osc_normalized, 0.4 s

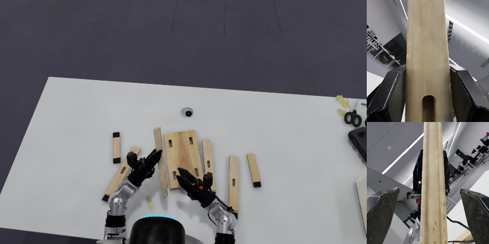R 262 -23 179, 50 74 45, 67 -1 -74, 58. L 320 46 224, 61 -61 50, -67 -7 74, 34. Camera -30 -50 1043, 49 3 -87, 6 -100 0

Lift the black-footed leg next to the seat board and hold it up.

[0.024, 0.039, 0.020, 0.000, 0.000, 0.000, -0.36, -0.003, -0.008, 0.021, -0.045, -0.016, -0.016, 1.00]
